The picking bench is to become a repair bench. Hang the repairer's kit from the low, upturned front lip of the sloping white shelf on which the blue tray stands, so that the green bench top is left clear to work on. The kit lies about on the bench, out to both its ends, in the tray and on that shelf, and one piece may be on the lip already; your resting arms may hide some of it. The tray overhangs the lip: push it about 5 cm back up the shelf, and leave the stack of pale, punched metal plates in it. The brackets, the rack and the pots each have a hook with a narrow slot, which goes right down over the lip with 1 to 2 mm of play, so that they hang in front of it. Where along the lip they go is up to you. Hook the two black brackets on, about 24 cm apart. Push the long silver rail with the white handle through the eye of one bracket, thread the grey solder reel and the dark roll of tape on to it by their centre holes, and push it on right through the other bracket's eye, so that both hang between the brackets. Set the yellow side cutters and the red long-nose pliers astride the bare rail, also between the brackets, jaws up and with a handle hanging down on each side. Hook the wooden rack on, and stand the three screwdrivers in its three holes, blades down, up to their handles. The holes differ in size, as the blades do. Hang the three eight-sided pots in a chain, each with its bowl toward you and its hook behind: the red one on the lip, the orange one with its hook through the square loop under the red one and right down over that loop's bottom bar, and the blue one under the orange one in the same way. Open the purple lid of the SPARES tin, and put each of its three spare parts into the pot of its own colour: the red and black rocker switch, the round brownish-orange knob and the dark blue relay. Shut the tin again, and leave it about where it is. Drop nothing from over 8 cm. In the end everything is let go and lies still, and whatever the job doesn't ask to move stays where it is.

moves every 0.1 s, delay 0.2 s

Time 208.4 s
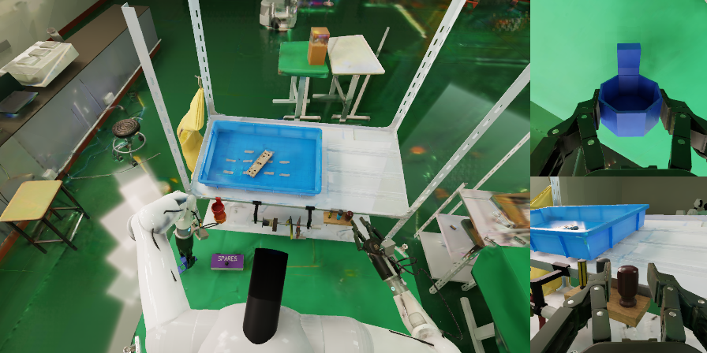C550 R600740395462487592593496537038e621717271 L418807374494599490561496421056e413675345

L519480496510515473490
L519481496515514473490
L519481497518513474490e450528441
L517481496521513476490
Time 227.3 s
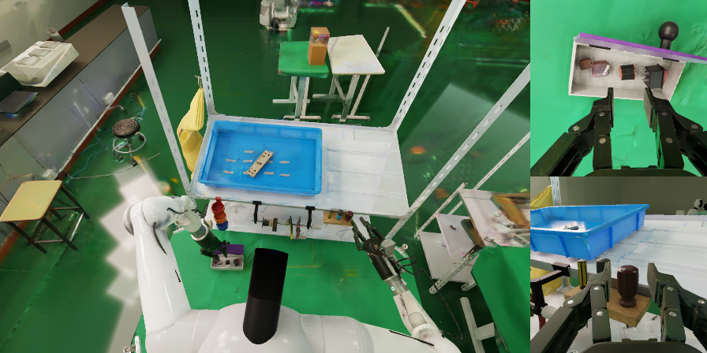C550 R600740395462487592593496537038e621717271 L459802380526596502593474524030e422663346

hold
L500500498
L501500498
L501500498
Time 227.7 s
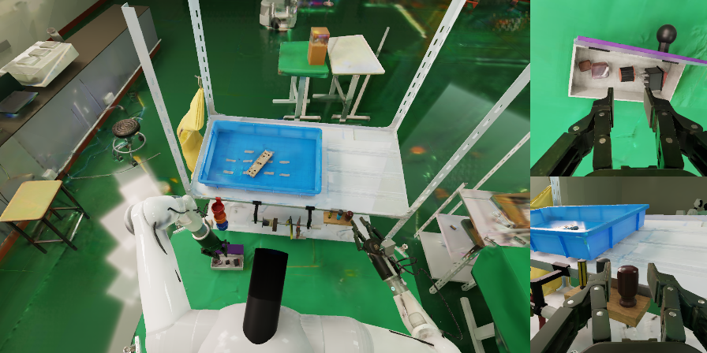C550 R600740395462487592593496537038e621717271 L459802380526597502593474524030e423663346

hold
hold
hold
hold
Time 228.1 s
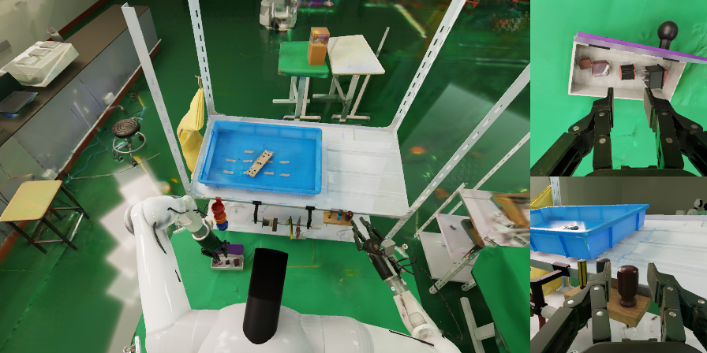C550 R600740395462487592593496537038e621717271 L459802379526597502593474525030e423663346

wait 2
L502506501
L503513501
L505520500
L506521501500499500500e496520505
L506519501e494519504
L501511501
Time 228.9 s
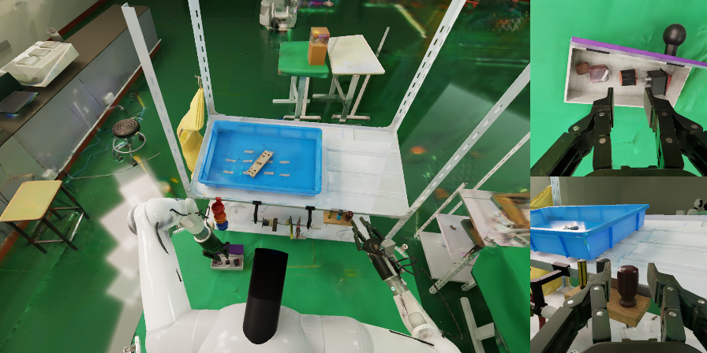C550 R600740395462487592593496537038e621717271 L462809380526596502593474526030e423667348

L501509501
L502510501
L502510500
L502508500
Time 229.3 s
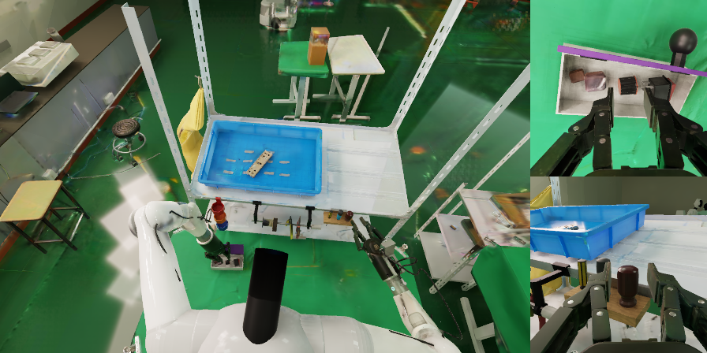C550 R600740395462487592593496537038e621717271 L462813380526596502593474526030e422672349

L502507501e496510501
L503508500e495511500
L501508500
L500506499
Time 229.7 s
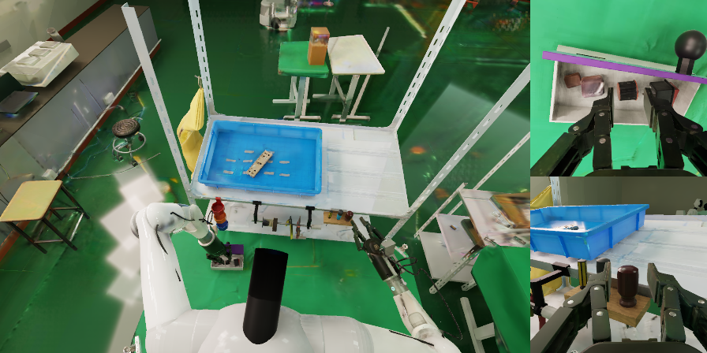C550 R600740395462487592593496537038e621717271 L463816380526596502593474526030e421675349

L500503501500500500469
L500501501500500500469
L500501500500500500481
L500501499499500500481
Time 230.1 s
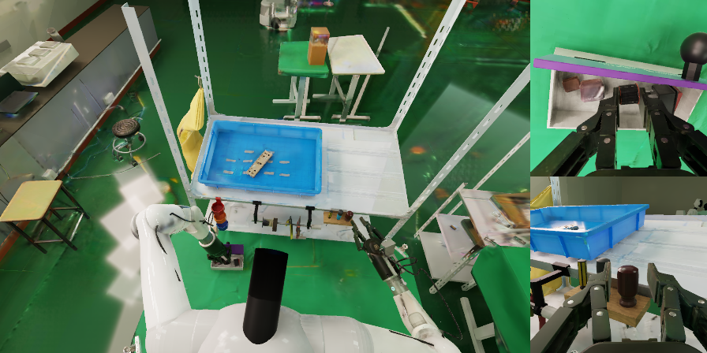C550 R600740395462487592593496537038e621717271 L464817380526596502593474526020e421676350

L500501499499500500481
hold
hold
hold
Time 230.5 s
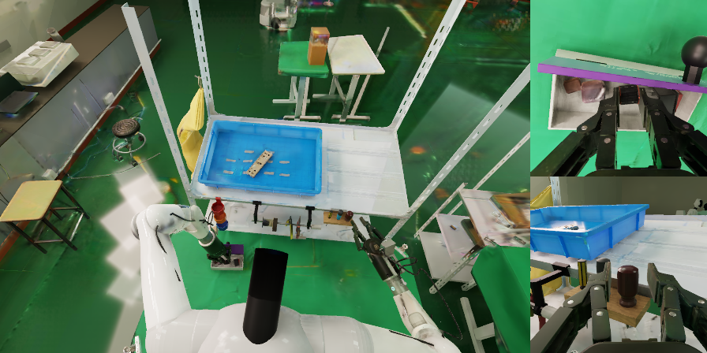C550 R600740395462487592593496537038e621717271 L463817381526596502593474526020e421676350

hold
L501496498
L500490497
L498478497501502499490
L496470497503503498490
L490462502508509494490
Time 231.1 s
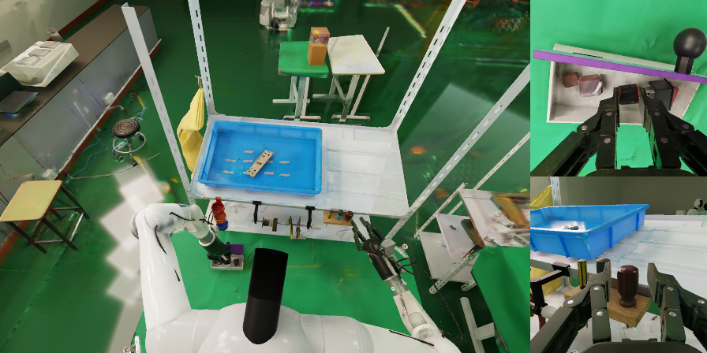C550 R600740395462487592593496537038e621717271 L464813379527596502593473525020e417673347

L485457506512515490490
L480453511519518487490
L479451512524520486490
L477457520529518488490
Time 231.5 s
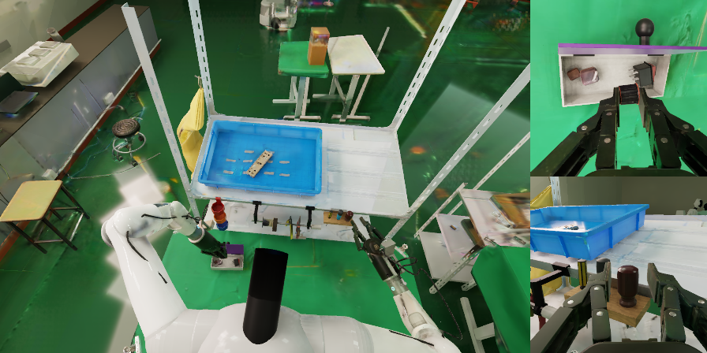C550 R600740395462487592593496537038e621717271 L459796381541591511591459497020e401670334

L477463527532516491490
L477476535535514497490
L477485542537510500490
L479489544535507503490
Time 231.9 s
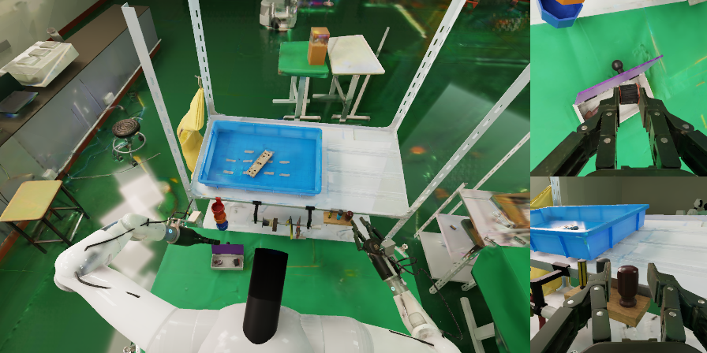C550 R600740395462487592593496537038e621717271 L450781391558573535578461452020e381680313

L477491544533504506490
L482494533524501505490
L486498522516500503490e499520491
L492499511507499501490
